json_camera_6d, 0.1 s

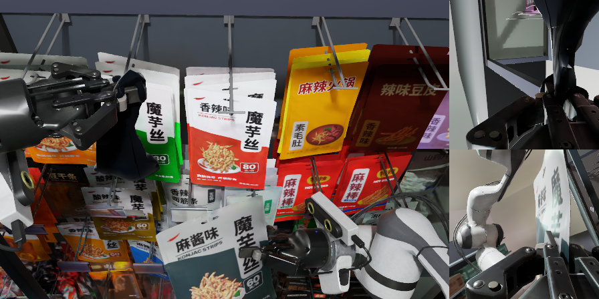R 37 187 781, -93 -6 -36, -32 -38 87, 8. L -109 -71 508, 89 -25 38, -44 -70 57, 10. Camera 1326, 2 -65 -76
{"right": {"position": [0.037, 0.187, 0.781], "rotation": [0.189, -0.922, -0.339, -0.315, -0.384, 0.868], "gripper": 0.008}, "left": {"position": [-0.109, -0.071, 0.508], "rotation": [-0.126, 0.670, 0.731, -0.437, -0.700, 0.566], "gripper": 0.010}}

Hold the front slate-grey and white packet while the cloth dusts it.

{"right": {"position": [0.014, 0.167, 0.751], "rotation": [0.221, -0.955, -0.197, -0.240, -0.249, 0.938], "gripper": 0.007}, "left": {"position": [-0.095, -0.063, 0.503], "rotation": [-0.099, 0.674, 0.732, -0.445, -0.688, 0.574], "gripper": 0.000}}
